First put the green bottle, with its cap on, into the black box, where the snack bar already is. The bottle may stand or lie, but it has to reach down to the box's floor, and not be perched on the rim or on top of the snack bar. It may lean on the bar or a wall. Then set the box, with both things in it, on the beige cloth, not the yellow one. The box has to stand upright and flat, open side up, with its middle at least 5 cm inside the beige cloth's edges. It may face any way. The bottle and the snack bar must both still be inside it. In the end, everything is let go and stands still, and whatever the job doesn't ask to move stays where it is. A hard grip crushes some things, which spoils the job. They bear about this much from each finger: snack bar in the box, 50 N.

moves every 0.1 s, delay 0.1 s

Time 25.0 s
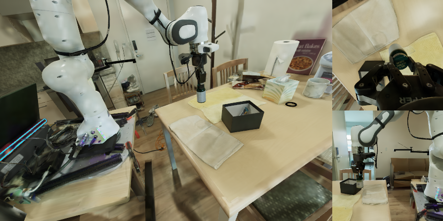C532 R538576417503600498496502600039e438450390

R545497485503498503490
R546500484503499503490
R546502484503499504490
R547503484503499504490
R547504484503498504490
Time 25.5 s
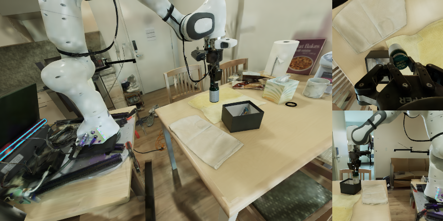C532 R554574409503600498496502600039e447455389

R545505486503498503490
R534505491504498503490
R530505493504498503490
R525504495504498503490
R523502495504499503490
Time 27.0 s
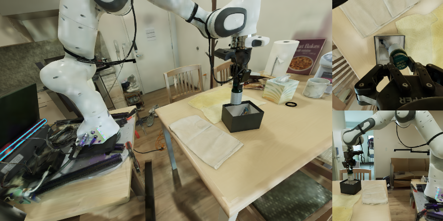C532 R577575398502600497496503600039e463470387

R500501503504498502490
R500500503504498502490
R500500503504498502490
R500501503504499502490
R500501502503499502490
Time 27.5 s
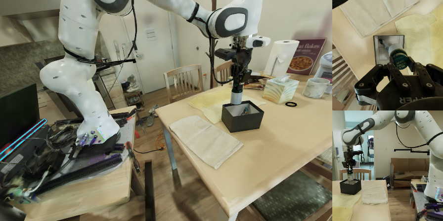C532 R577575399501600499495501600039e463471387

hold
hold
R500500502
R499499502
hold
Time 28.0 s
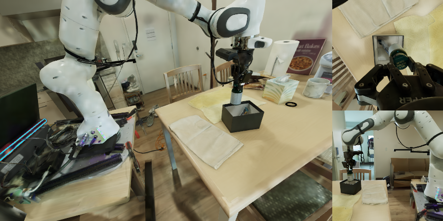C532 R577576399500600501494499600039e464472386

hold
hold
hold
R499507495
R499515490
R496528489
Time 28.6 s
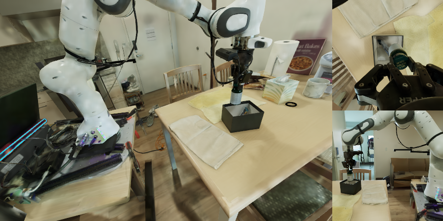C532 R577576399500600502494498600039e464472386

R493539491499499499490
R492547495
R492549498
R494546498
R496540498
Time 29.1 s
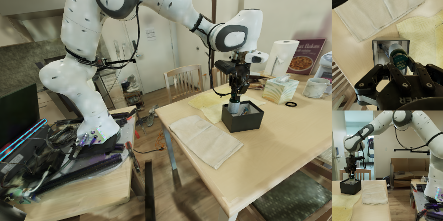C532 R575590397498600502494498600039e467475385

R498532497
R500521497
R500517497
R500514497
R500514497
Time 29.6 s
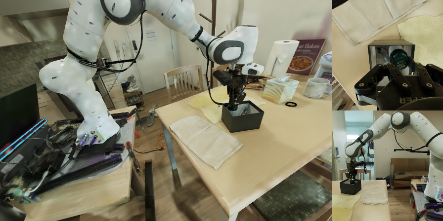C532 R574600397498600502494498600039e469479385

R500514497
R500514497
R500513496
R500513496498499498490
R500512496498499498490
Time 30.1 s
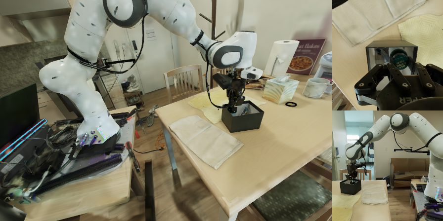C532 R573604397498600502494497600039e470481385

R501508496498499498490
R502505496498499497490
R502504496498499497490
R502504496498499497490
R501504496498499498490
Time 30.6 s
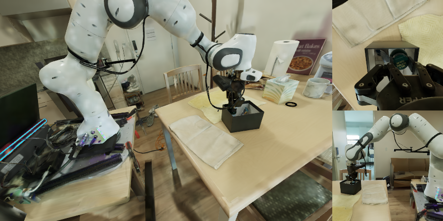C532 R573606397498600503494497600039e471482385

R501504496498499498490
R500504496
R499504496
R498504496
R498504496
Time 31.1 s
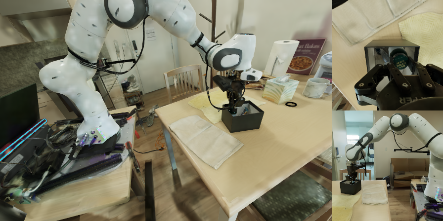C532 R574606397500600503494497600039e471482385

R497504496
R497503495498499500514
R497502495498499500507
R497502494498499500507
R498500495
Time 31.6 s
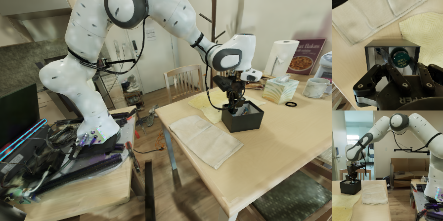C532 R574606397500600503494497600046e471482385

R498485496
R498470497
R504461503
R508456509
R514466519
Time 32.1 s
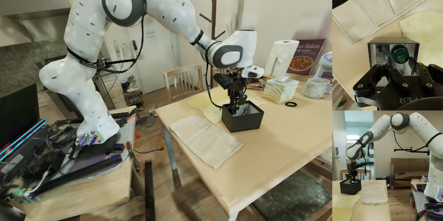C532 R576601396502600502493498600046e470481385

R521479528
R525494533
R529505535499502502500
R523521524499503502500
R516529514498503502500
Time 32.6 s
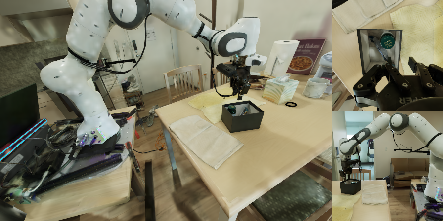C532 R583595406502600502491498600046e471483389

R509531504498503502500
R506521500498502502500
R504515498498502501500
R503511498
R501510498
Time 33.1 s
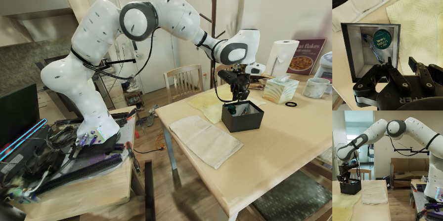C532 R585605409500600502492498600046e475492391

R501509497
R500509497
R500509497
R499509497
R498509497
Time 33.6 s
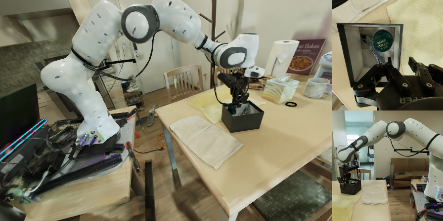C532 R584608408500600502492498600046e476494391

R498506498
R499503498
R499500498
R499499498
R499499498
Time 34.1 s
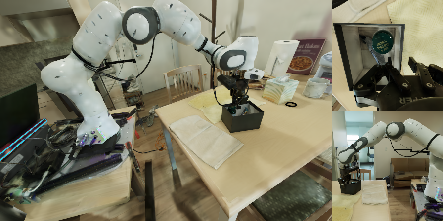C532 R584610408500600502492498600046e476495391

R499499498
R499499498
hold
hold
hold
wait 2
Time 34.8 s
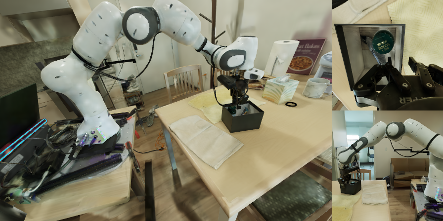C532 R584610408500600501493499600046e476495391

hold
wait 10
R499500500500500500460
R499500500500500500460
R499500500500500500460
R500500501500500500468
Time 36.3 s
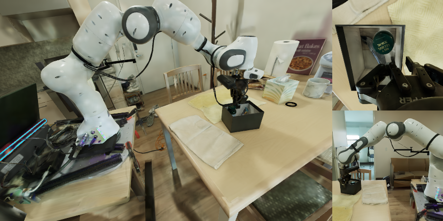C532 R584610407500600501493499600027e476494391

R500500501500500500478
R501500501500500500488
hold
hold
hold
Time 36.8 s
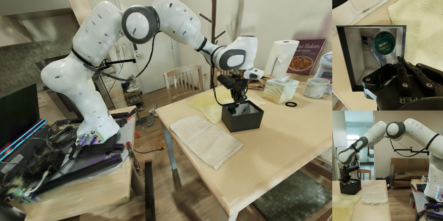C532 R584610407500600501493499600003e476494391

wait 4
R497488500
R494476498
R482469495
R469466492
R463470490
R455479488
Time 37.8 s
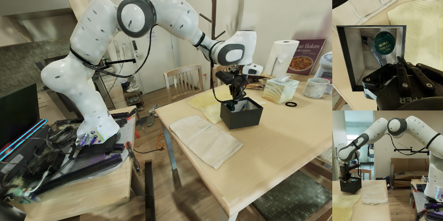C532 R580604408500600500493500600003e473488391

R451487486
R450494486
R448496486
R447495486
R450494487
